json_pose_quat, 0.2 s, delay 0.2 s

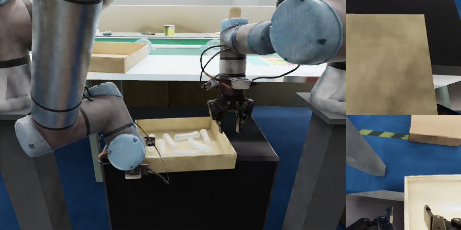R 156 -165 -138, -15 -2 -99, -11 99 -1, 52. L 181 136 -198, 90 10 -43, -11 99 0, 9. Camera -528 1 217, 91 1 -41, 2 -100 1
{"right": {"position": [0.156, -0.165, -0.138], "rotation": [0.077, 0.056, -0.995, 0.008], "gripper": 0.052}, "left": {"position": [0.181, 0.136, -0.198], "rotation": [0.535, -0.049, 0.843, 0.029], "gripper": 0.009}}

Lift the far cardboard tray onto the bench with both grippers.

{"right": {"position": [0.157, -0.163, -0.142], "rotation": [0.077, 0.056, -0.995, 0.007]}, "left": {"position": [0.177, 0.138, -0.197], "gripper": 0.000}}
